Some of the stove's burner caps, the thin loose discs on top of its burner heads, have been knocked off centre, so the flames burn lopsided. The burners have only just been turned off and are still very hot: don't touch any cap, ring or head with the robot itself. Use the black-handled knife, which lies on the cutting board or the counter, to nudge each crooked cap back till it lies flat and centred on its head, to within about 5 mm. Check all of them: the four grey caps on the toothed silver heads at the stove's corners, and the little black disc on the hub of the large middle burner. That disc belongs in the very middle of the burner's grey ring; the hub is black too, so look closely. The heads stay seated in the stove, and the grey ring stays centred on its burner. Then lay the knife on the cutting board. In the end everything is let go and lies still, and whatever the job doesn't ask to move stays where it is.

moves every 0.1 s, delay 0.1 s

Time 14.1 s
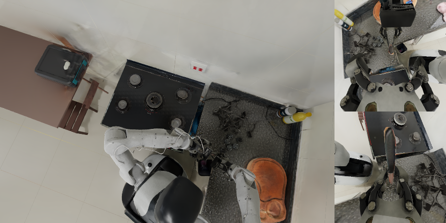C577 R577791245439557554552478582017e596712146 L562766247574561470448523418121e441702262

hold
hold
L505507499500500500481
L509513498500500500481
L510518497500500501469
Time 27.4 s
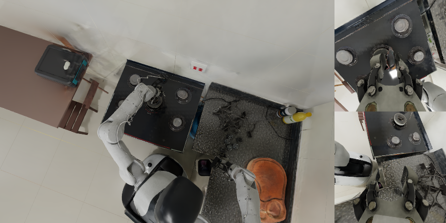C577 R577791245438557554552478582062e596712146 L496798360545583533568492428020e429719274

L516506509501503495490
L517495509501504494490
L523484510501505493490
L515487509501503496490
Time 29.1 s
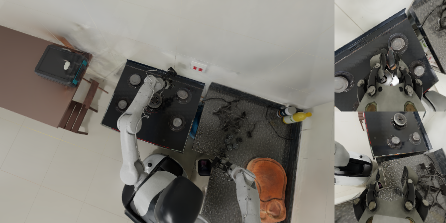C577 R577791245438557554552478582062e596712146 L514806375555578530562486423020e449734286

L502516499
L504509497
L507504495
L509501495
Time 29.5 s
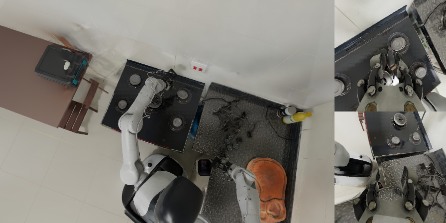C577 R577791245438557554552478582062e596712146 L516811374555578530562486423020e450735287

L509499495
L510498495
L510498494
L508498495
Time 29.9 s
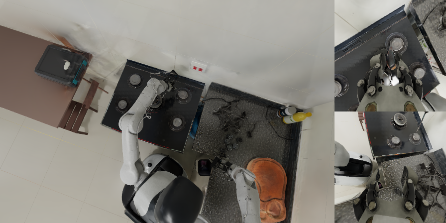C577 R577791245438557554552478582062e596712146 L519811372555578530562486423020e451734287

L506498497
L504498499
L503498500
L500498501
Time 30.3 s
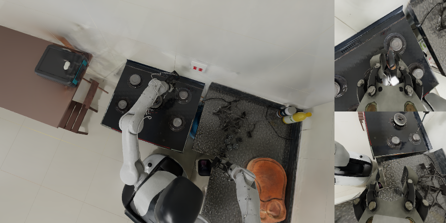C577 R577791245438557554552478582062e596712146 L520811371555578530562486423020e452733286

L497497502
L497475503
L496453503
L500461505
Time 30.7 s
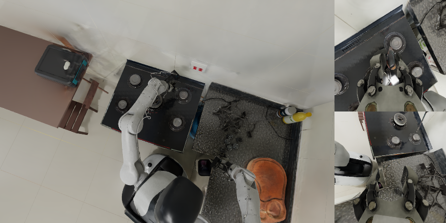C577 R577791245438557554552478582062e596712146 L519803371554579529562486423020e451732286

L501484503
hold
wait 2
L503500498e499499499
L512499491501503499490e500496498
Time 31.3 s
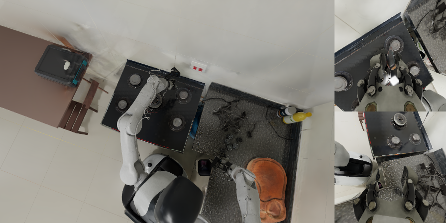C577 R577791245438557554552478582062e596712146 L519799372555578530562486423020e450729285

L525498480503508499490e501493497
L537497468505512499490e502489495
L548494455506516499490e503486493
L555492442507519498490e504484491
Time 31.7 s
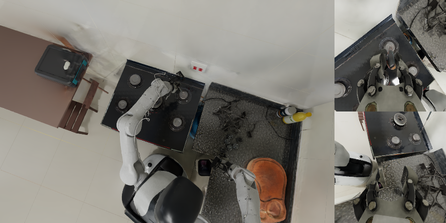C577 R577791245438557554552478582062e596712146 L532799361560576526549491413020e451725283

L559489430508522497490e504482490
L557489418508525497490e503481488
L554487408509527496490e503480487
L547487399510529495490e502480486
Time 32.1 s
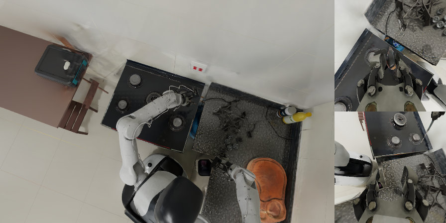C577 R577791245438557554552478582062e596712146 L552795334569571516522500402020e452719279

L538487392509530495490e501480485
L526489390508530495490e501481485
L515492393507529495490e500482485
L505495400506527495490e500484486
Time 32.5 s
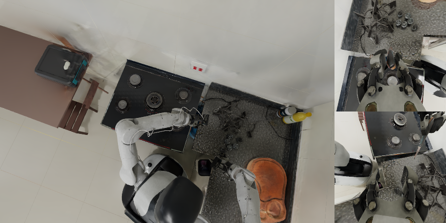C577 R577791245438557554552478582062e596712146 L567790286576564490476515404020e452711273

L497497411505524496490e500486487
L491498426504520497490e499489489
L491499445503515498490e499492491
L494500467501509498490e500495495
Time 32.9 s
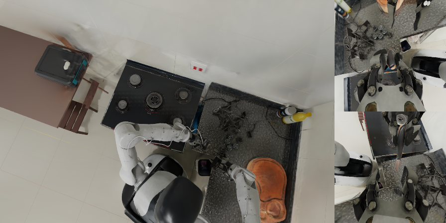C577 R577791245438557554552478582062e596712146 L565790256574561472450522416020e452707269

L497500487501503499490e500498498
L499500498
hold
hold
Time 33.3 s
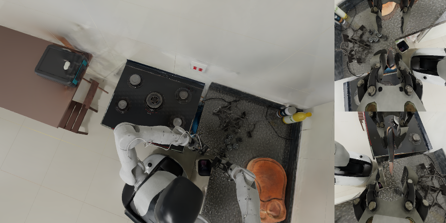C577 R577791245438557554552478582062e596712146 L564790252573561471448523418020e452706267

hold
L506494494
L512489490
L515486487
L514486488
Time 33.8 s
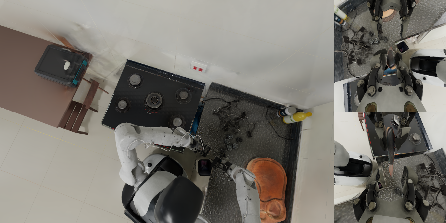C577 R577791245438557554552478582062e596712146 L567787250574561471449522417020e454705266

L514487487
L514487487
L509492492
L503497497
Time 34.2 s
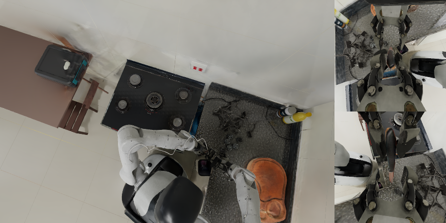C577 R577791245438557554552478582062e596712146 L572782245574561471448523417020e457703263

hold
hold
R500500500500500500460
R500500500500500500460
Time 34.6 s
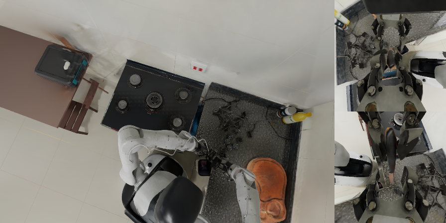C577 R577791245438557554552478582050e596712146 L572782245574561471448523418020e457703263

R500500500500500500460
R500500500500500500469
R499500500500500500481
R499500500500500500484
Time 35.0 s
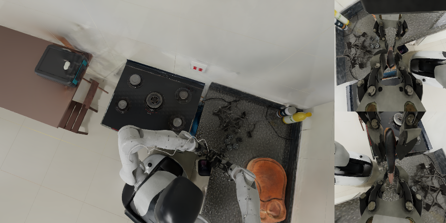C577 R577791245438557555552478582017e596712146 L572782245574561470448523418020e457703263

R499500500500500500484
R500500500500500500484
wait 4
L500500501500500500540
L500500501500500500540
L500500500500500500534
L500500499499501500514
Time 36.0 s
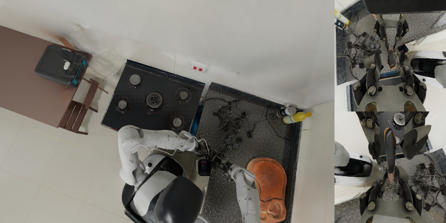C577 R577791245438557554552478582017e596712146 L572782245574561471448523418057e457703263

hold
hold
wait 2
L488482503
L477465505
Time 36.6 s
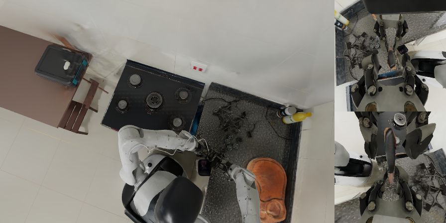C577 R577791245438557554552478582017e596712146 L571781245573561469447522418060e455702263

L474454507
L473454506
L484471505
L496489502
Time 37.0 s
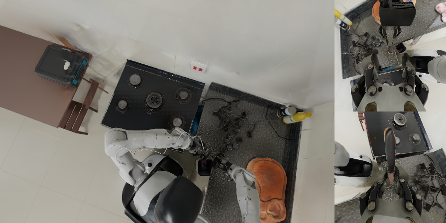C577 R577791245438557554552478582017e596712146 L562765247573561469447522418060e441701259

hold
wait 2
R505501502501501498490e500500501
R522506507503502495490e502502503
R546512511506504490490e504505507
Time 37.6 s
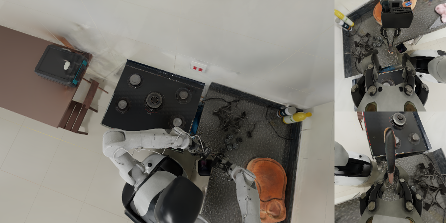C577 R580792246441558556552474581017e597713147 L561764247574561470448522418060e440700259

R569519512508507485490e507508510
R585523509508506480490e508510512
R597525502508504475490e510512515
R604526492507501471490e510514516
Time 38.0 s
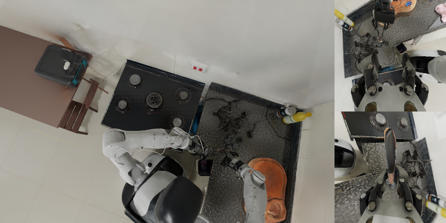C577 R613799251463563568546448573017e599716151 L561764247574561470448522418060e439700259

R604528478504496468490e511516517
R598527466499490466490e511518517
R590526455494484466490e511520517
R579524447489479467490e510521517
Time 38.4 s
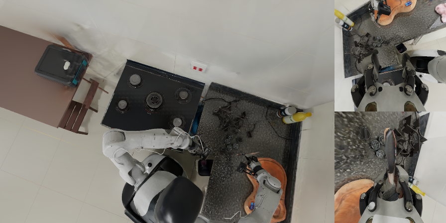C577 R653808239485574566504434575017e603723158 L561764247574561470448522418060e440700259

R568523439484476470490e509521516
R556519435479474475490e508521515
R548514433475474479490e507520513
R540508436475476483490e506519511
